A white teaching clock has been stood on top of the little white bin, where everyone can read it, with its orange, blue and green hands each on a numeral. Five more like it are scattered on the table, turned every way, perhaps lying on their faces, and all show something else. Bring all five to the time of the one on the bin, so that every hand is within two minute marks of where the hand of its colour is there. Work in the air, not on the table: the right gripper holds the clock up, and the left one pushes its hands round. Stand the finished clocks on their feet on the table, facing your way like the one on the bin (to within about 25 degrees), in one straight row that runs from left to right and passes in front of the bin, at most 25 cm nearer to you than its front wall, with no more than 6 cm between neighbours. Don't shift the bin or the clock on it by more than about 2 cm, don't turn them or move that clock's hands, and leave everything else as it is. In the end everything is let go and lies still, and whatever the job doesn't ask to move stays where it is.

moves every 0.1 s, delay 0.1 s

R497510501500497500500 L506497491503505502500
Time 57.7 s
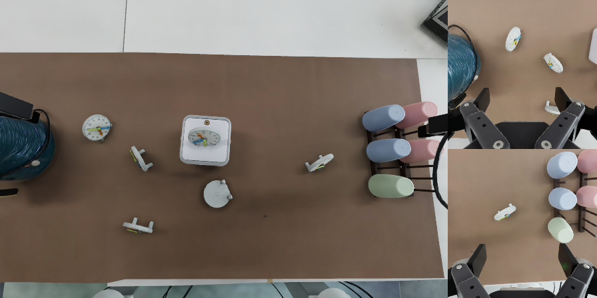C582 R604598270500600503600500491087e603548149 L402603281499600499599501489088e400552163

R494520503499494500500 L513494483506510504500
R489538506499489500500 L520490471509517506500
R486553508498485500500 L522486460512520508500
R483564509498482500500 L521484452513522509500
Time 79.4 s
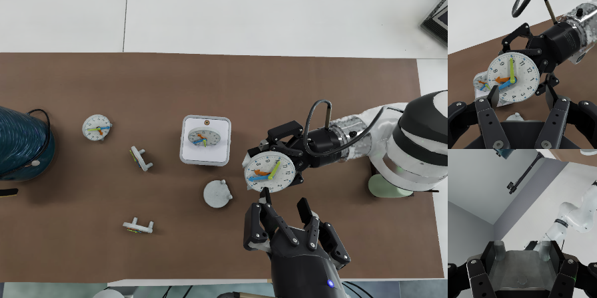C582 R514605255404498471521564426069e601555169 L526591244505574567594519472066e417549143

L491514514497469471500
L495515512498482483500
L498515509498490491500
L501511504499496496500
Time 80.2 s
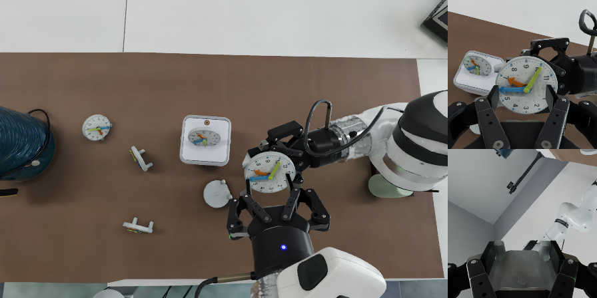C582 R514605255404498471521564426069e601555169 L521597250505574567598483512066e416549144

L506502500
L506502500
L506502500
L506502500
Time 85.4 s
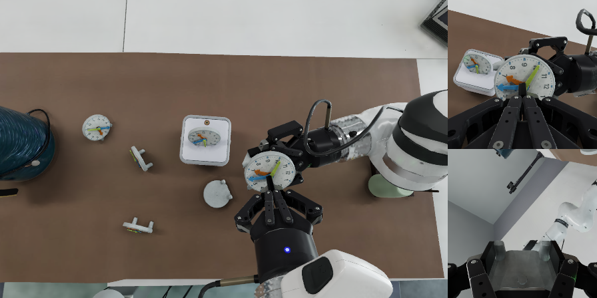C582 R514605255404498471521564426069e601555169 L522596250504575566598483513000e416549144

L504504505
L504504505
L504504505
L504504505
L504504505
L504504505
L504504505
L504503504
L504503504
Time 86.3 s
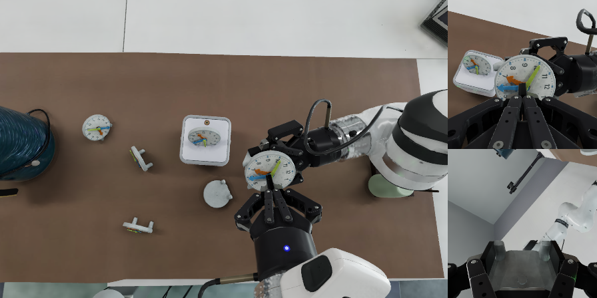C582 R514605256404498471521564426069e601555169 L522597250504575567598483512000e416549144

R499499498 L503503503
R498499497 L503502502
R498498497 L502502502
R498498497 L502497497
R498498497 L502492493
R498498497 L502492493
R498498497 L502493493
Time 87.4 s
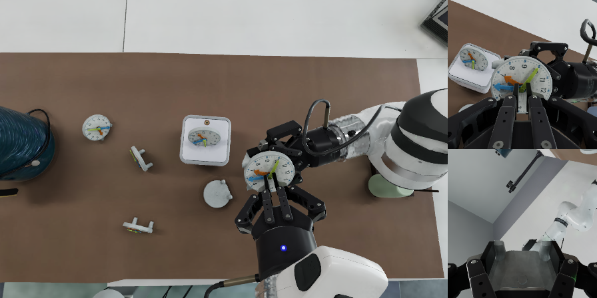C582 R514605255405498470522564426069e601555169 L523596251505574567592470526018e416549145

R502501502 L500495493497471475540
R503502503 L500495493498484486540
R504503503 L500495494498493494537
R504504503 L500495494499496497525
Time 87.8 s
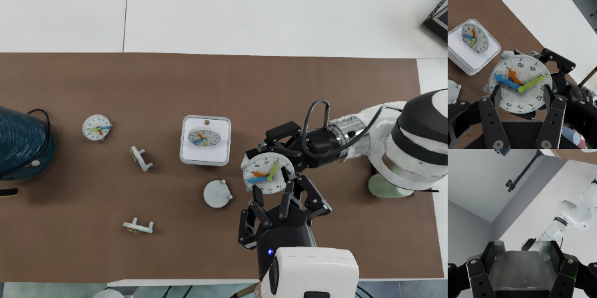C582 R513604254405498470522564427069e600555169 L523597250505574567572451549067e416549145

R503504503 L501499498499497498513
R502504502 L502504503
R501503501 L503507506
R500502500 L504510508
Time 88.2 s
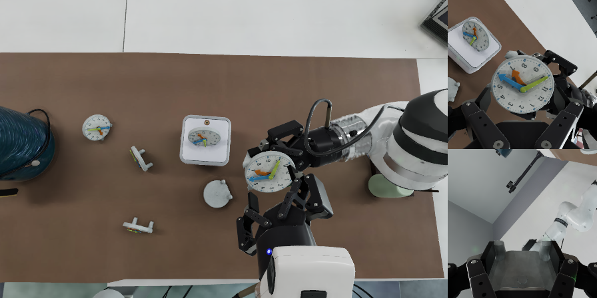C582 R514605255404498471521564426069e601555169 L523597251505574566569449551086e416549145

L504507506
L505503503
L505498501
L505494499
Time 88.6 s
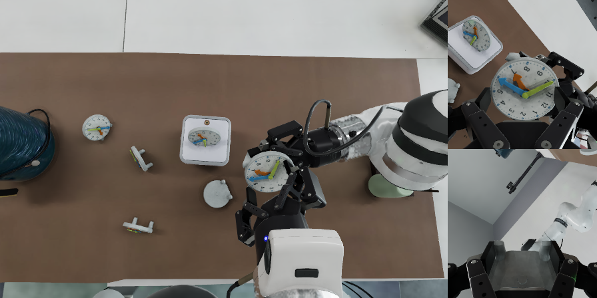C582 R514605255404498471521564426069e601555169 L523601253504575566569450552086e417550148

L505493499
L505493499
L504494499
L502497500
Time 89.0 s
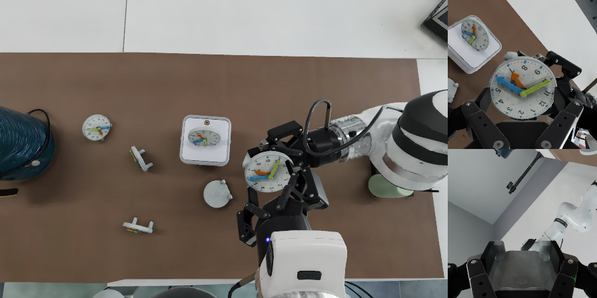C582 R514605255404498471521564426069e601555169 L523600253505575566569450552086e417550148

hold
hold
hold
hold
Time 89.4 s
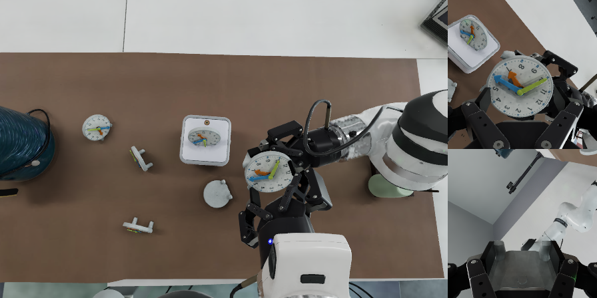C582 R514605255404498471521564426069e601555169 L524599253506575566569449552086e417550148

L499500498499499501500
L498498497499498502500
L499498497
L500498498
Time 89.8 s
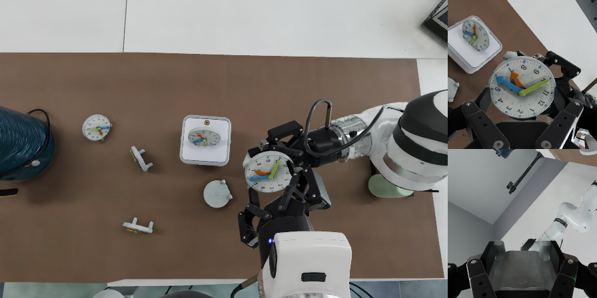C582 R514605255404498471521564426069e601555169 L523599253504575566569450553086e417550149

L501500499500500500463
L501501499500500500463
L501501499500500500463
L501501499500500500478
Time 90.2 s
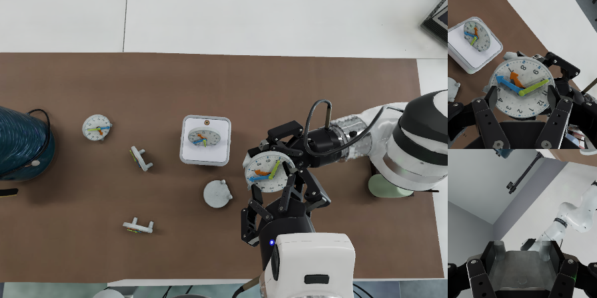C582 R514605255404498471521564426069e601555169 L523599252503575566569451553063e417550149

L501500498500500500492
hold
hold
hold
hold
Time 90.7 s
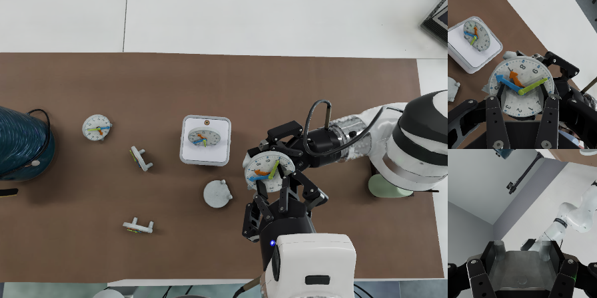C582 R514605255404498471521564426069e601555169 L524599252503575566569451553048e417550149

hold
hold
hold
L499500501501515514500
L499500501501531527500
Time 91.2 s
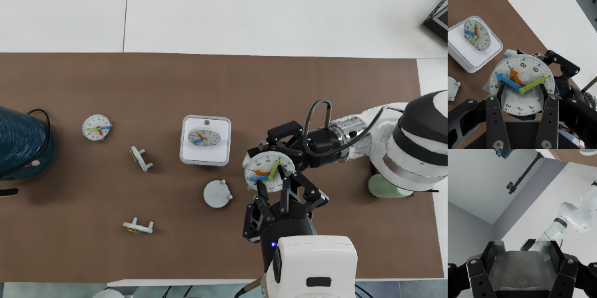C582 R514605255404498471521564426069e601555169 L524599252503575566570452552048e417550149

L499501501501543538500
L499500501501548543500
L499500501501550544500
L500500500501551545500
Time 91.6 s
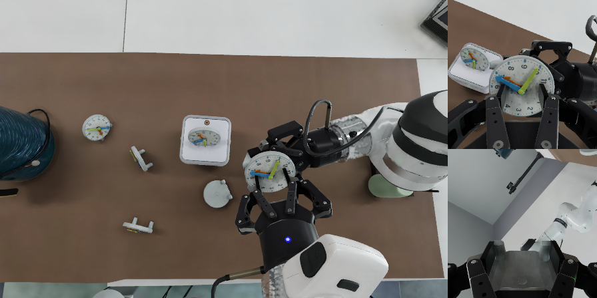C582 R514605255404498471521564426069e601555169 L523599252502575566597482517048e417550149

L500500500501552545500
L500500500501552545500
L500500500501552545500
L500501500501552545500
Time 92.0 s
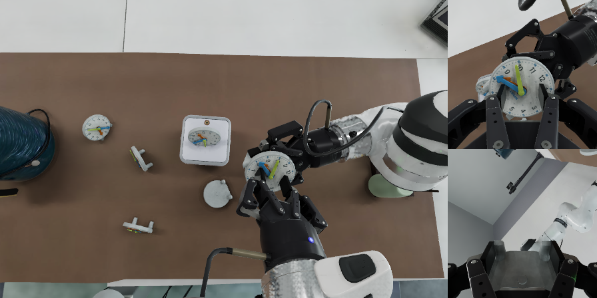C582 R514605255404498471521564426069e601555169 L523599252502575567589529465048e417550149

L500501500501552545500
L500501499501552545500
L500501499500551545500
L500501499500551545500
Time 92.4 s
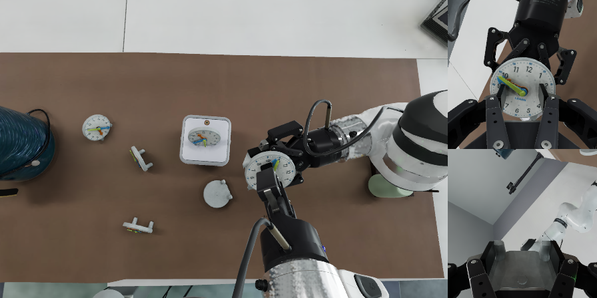C582 R514605255404498471521564426069e601555169 L524598253503574567537561430048e417550149

L500501499500543538500
L500501499500536531500
L500501499500523519500
L500501500499513511500
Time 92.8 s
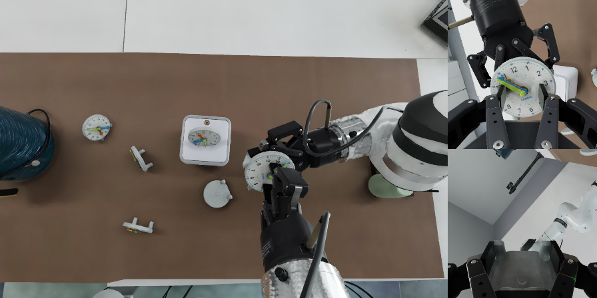C582 R514605255404498471521564426069e601555169 L524598252503574567484566427048e417550149

L500501500499506505538
L499501500499504503538
L499500500499503502538
L500500500499502501526
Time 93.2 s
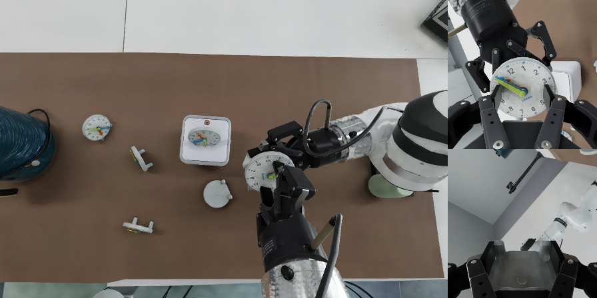C582 R514605255404498471521564426069e601555169 L524599252503574567472565429066e417550149

L500500500499502501514
hold
hold
hold
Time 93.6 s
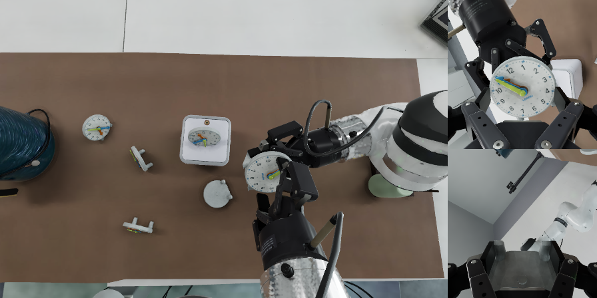C582 R514605255404498471521564426069e601555169 L523599253502574567469564430086e417550150

L501500498
hold
hold
hold
